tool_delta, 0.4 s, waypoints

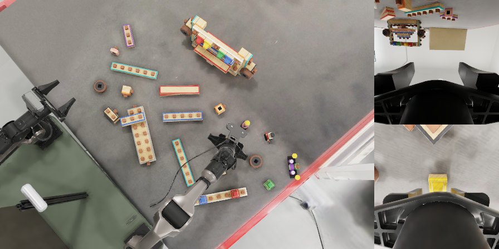R 171 1461 142, 17 93 32, -89 0 45, 48. L -448 1327 309, 72 13 68, -69 4 72, 86. Camera 1498, 0 99 14, 100 0 0

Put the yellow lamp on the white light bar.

R506501513499502500501
